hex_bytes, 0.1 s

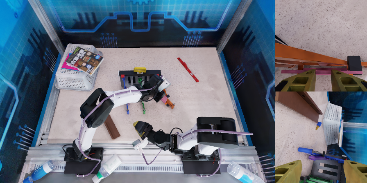R -15 863 273, -79 26 56, -21 -97 15, 51. L 128 879 490, 52 74 42, 62 1 -78, 18. Camera 970, -1 87 49, 100 1 0

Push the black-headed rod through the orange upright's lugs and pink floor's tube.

80080080080080080072C8047FE8048007EF801D70
